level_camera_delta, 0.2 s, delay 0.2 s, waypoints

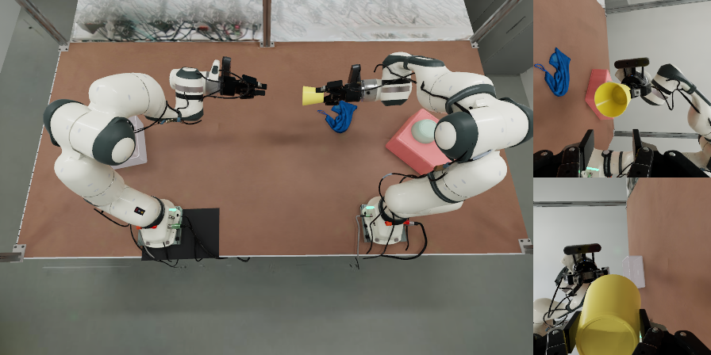R 215 952 624, -99 15 1, 15 99 -4, 63. L -9 915 622, 99 16 -2, 15 -99 -6, 44. Camera 1238, 0 96 27, 100 0 0

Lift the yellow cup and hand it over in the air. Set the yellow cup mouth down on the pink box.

R567493474492507482460 L423507493509512514499
